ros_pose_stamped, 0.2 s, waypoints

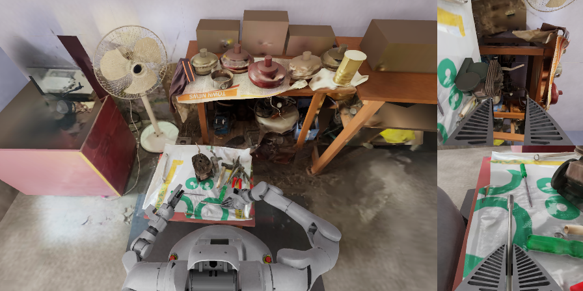R 456 -15 26, 9 65 -75, 99 -14 -1, 8. L 473 217 196, 89 -45 0, 0 0 100, 59. Camera -93 -32 1290, 63 3 -78, 1 -100 -3
right_pose: {position: {x: 0.4556, y: -0.0146, z: 0.0258}, orientation: {x: -0.709, y: -0.612, z: -0.262, w: 0.232}}
right_gripper: {position: 0.0082}
left_pose: {position: {x: 0.4726, y: 0.2172, z: 0.1962}, orientation: {x: 0.603, y: 0.369, z: 0.372, w: 0.601}}
left_gripper: {position: 0.0585}

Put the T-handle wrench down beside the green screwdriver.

right_pose: {position: {x: 0.4526, y: -0.0143, z: 0.0213}, orientation: {x: -0.708, y: -0.613, z: -0.261, w: 0.232}}
right_gripper: {position: 0.0000}
left_pose: {position: {x: 0.4725, y: 0.2170, z: 0.1965}, orientation: {x: 0.600, y: 0.370, z: 0.372, w: 0.604}}
left_gripper: {position: 0.0601}
